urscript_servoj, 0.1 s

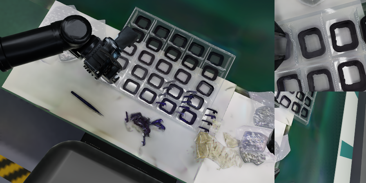R joints 23 -9 -24 -151 13 70 52, 356 -328 236, 78 24 -58, 29 -96 0, 98. L joints -28 42 -52 -92 119 65 70, 323 191 24, 0 1 -100, -26 -97 -1, 34. Camera 170 7 859, 17 9 -98, 45 -90 0
servoj([0.3932, -0.1620, -0.4235, -2.6400, 0.2293, 1.2176, 0.9039]) # right
rq_move(19) # right
servoj([-0.4916, 0.7243, -0.9015, -1.6131, 2.0744, 1.1301, 1.2232]) # left
rq_move(175) # left

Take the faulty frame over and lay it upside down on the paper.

servoj([0.4602, -0.1097, -0.3929, -2.6174, 0.1940, 1.0750, 0.9114]) # right
rq_move(110) # right
servoj([-0.4986, 0.7587, -0.8808, -1.6528, 2.1470, 1.1425, 1.2330]) # left
rq_move(157) # left
